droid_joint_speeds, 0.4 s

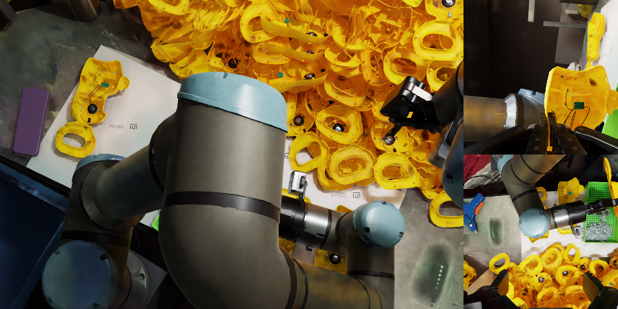R joints 91 -104 87 -73 -90 1, 371 -105 425, -1 0 -100, 0 100 0, 87. L joints 24 -58 112 -47 -81 83, 232 146 145, -25 96 11, 9 14 -99, 4. Camera 73 5 998, 27 16 -95, 50 -86 0

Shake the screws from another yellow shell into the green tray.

[0.00, 0.00, 0.00, 0.00, 0.00, 0.00, 0.00, 0.00, -0.07, 0.03, -0.03, 0.00, 0.01, 0.99]
